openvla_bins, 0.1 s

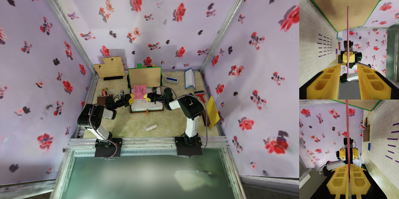R -35 -20 927, -100 -6 5, 1 52 85, 2. L -129 -13 921, 89 -39 24, 0 -53 -85, 34. Camera 963, 0 -50 -86

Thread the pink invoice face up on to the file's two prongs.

128 128 128 128 128 128 0 131 127 128 128 128 128 93
